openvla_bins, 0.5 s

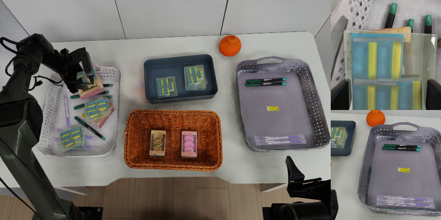R 332 112 568, -1 -61 79, 99 -9 -6, 100. L -293 -111 897, 27 27 92, 32 88 -36, 64. Camera 864, -6 -40 -92

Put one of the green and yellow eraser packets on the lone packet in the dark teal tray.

128 128 128 128 128 128 255 128 128 128 128 128 128 135
